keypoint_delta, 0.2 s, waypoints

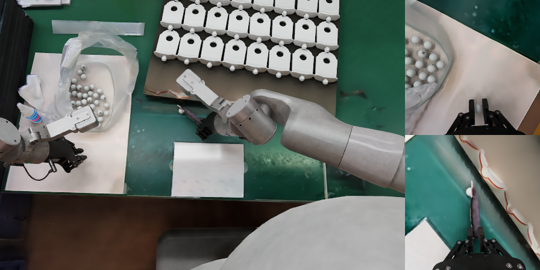R 1 885 315, -37 88 30, 63 0 78, 9. L -297 869 229, 30 94 17, 50 0 -87, 12. Camera 905, 0 95 31, 100 0 0

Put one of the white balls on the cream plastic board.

R501501499505500507494500494 L497508496492500511504500490
